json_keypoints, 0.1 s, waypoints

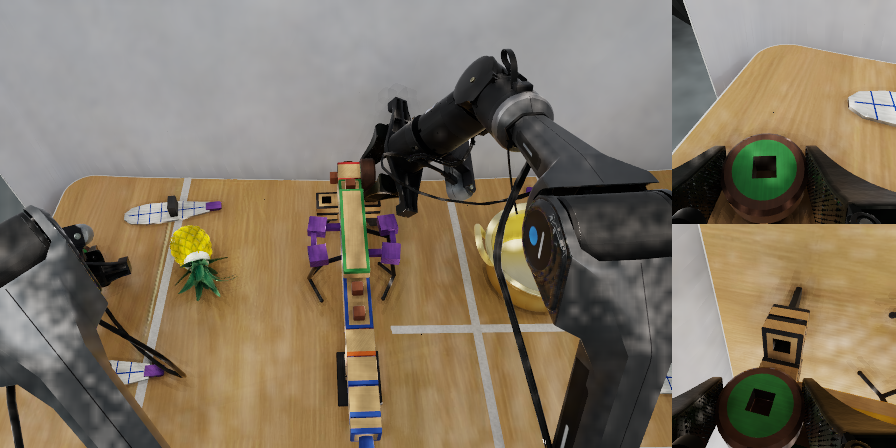R 447 -6 112, 20 52 -83, -97 -3 -25, 51. L 367 429 20, 82 27 -50, 32 -95 0, 51. Camera -51 43 661, 60 0 -80, 0 -100 0
{"right": {"points": [423.2, -68.1, 211.7, 481.7, -4.9, 120.8, 412.8, -7.3, 102.8]}, "left": {"points": [268.8, 396.0, 80.1, 378.7, 395.3, 20.3, 356.1, 462.6, 20.1]}}

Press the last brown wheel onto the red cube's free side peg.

{"right": {"points": [422.0, -67.3, 213.0, 474.9, -5.3, 120.2, 417.7, -7.3, 105.1]}, "left": {"points": [274.8, 403.7, 110.5, 383.0, 409.0, 51.1, 364.1, 465.1, 51.2]}}
